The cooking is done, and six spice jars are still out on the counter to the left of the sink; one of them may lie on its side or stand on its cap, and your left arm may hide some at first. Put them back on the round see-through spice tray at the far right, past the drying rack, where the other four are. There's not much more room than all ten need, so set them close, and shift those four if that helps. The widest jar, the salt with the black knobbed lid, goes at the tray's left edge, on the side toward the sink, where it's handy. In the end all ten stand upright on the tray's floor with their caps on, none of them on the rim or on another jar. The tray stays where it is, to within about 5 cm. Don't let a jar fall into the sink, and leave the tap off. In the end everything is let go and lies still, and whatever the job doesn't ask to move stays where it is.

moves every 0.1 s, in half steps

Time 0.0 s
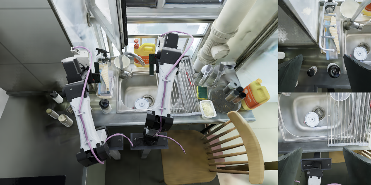C561 R536666370501587550600498501087 L443667368494553585600502505087

R486498498502496500473 L503486492504500501500
R473498493502494500473 L507472483508500501500
R451496488504488503484 L513450470513498504500
R436492483508486503500 L519428461519498505500
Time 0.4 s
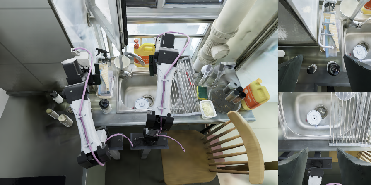C561 R531668370498588548600498507060 L444666365494553585600503505087

R434490481511486504500 L520410453525496506500
R438490481513488504500 L521402449529496507500
R450492485511490504500 L520412451528496505500
R442500484510488504500 L519418448526496504500
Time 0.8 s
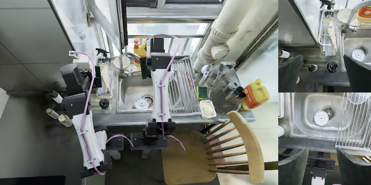C561 R521668367491586551599500517060 L448654356492541591600506506087

R430506484511484504500 L520420444526496502500
R428506480511484504500 L517430446522496502500
R431508478511484506500 L518430440524496502500
R430512480511484506500 L519430434526496502500
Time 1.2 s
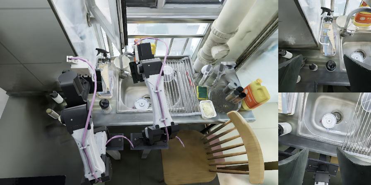C561 R508671364482583552595501530060 L451645347490532594599507508087

R432514480509486506500 L517436436526496500500
R432518480510486504500 L516436430526496500500
R430520480510484504500 L517442424524496500500
R436518481510486504500 L517444426524496500500
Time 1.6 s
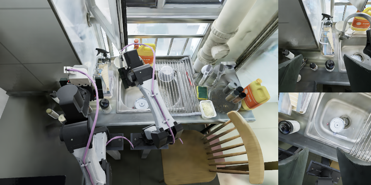C561 R495676361474581552590502543060 L454638337489522597599507510087

R438520481509486506500 L517446422529498499500
R436522483511484506500 L516450418529498499500
R438520481509484506500 L514456417525498498500
R436520481509484506500 L511458413527496498500
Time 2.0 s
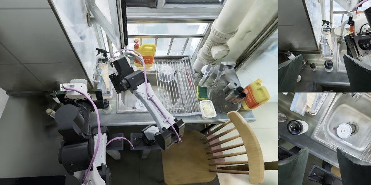C561 R483682358465579550584502554060 L456633325488511599599507511087

R432522482509482506500 L511462411527496498500
R436520481509484506500 L511466413527496496500
R436522481509484506500 L511468411527498496500
R434526483509482506500 L509476408527500496500
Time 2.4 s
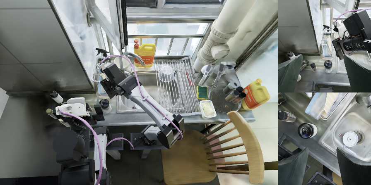C561 R471687355456576549576502565060 L458629312487500599599505513087

R436526485508484503500 L507480410527500496500
R436532485506482503500 L506484406527498496500
R432536484506482503500 L504488403527498494500
R436534483506482503500 L503490409525498494500
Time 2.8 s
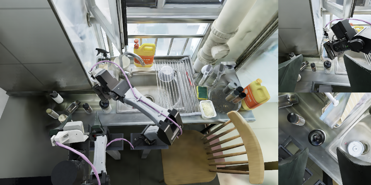C561 R459692352449573545568502574060 L459628298487489599599503513087

R434536483506480503500 L503492436519500495500
R430536484508480503500 L500492464513500496500
R434536483506480501500 L499496484507500497500
R435540479506478501500 L500496488505500497500
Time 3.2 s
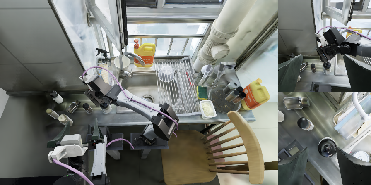C561 R448699350442570541559501580060 L459628294487484598599502514087

R436540481506478503500 L500496488505500497500
R439540479506480503500 L500496488507500497500
R458530483502484502500 L500496490
R464524484502486502500 L500498490
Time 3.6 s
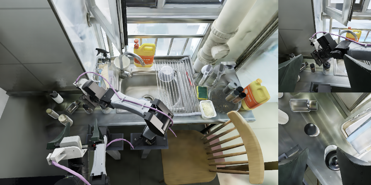C561 R439705348438569538553500585060 L459628293486483598599501514087

R466518486501486504500 L501498494
R464518484502486502500
R468520483500488502500
R472514485502488502500
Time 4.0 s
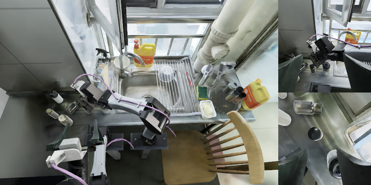C561 R435708347436568536549500587060 L459628292486482597599500514087

R476512488502490502500
R478510488502490502500
R478512488500490502500
R478512486500490502500
